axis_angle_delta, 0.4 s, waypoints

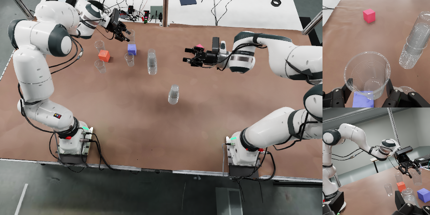R 372 -107 369, 14 99 -5, 94 -15 -30, 89. L 647 254 192, 4 -72 -69, -100 -3 -3, 62. Camera -266 -20 1124, 39 1 -92, 7 -100 1

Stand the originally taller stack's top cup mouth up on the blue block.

right position: -0.3 -0.2 0.4; rotation: -0.08 -0.99 0.11 16.0; gripper: 9.0
left position: 2.2 1.7 -2.4; rotation: 0.82 0.38 0.43 4.2; gripper: 6.2
